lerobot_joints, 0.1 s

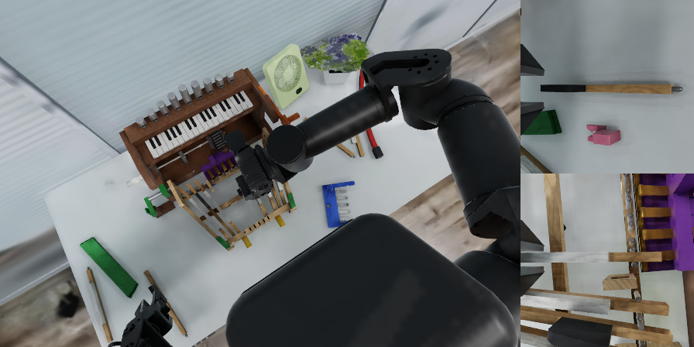R joints -73 -34 108 -108 -154 4 -69, 336 -61 67, -1 -1 -100, -9 -100 1, 15. L joints -53 92 -115 -143 -91 6 -54, 229 303 87, 50 6 -87, -12 99 0, 27. Camera 163 28 848, 26 -16 -95, -52 -85 0
{"right_j1.pos": -72.6, "right_j2.pos": -33.9, "right_j3.pos": 107.5, "right_j4.pos": -107.5, "right_j5.pos": -154.2, "right_j6.pos": 3.7, "right_j7.pos": -69.0, "right_grip.pos": 14, "left_j1.pos": -53.1, "left_j2.pos": 91.9, "left_j3.pos": -115.3, "left_j4.pos": -142.8, "left_j5.pos": -90.7, "left_j6.pos": 6.3, "left_j7.pos": -53.9, "left_grip.pos": 25}

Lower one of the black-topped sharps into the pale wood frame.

{"right_j1.pos": -73.8, "right_j2.pos": -34.8, "right_j3.pos": 106.6, "right_j4.pos": -109.5, "right_j5.pos": -154.9, "right_j6.pos": 3.1, "right_j7.pos": -70.4, "right_grip.pos": 14, "left_j1.pos": -52.8, "left_j2.pos": 90.7, "left_j3.pos": -115.6, "left_j4.pos": -141.5, "left_j5.pos": -90.8, "left_j6.pos": 7.1, "left_j7.pos": -53.7, "left_grip.pos": 25}
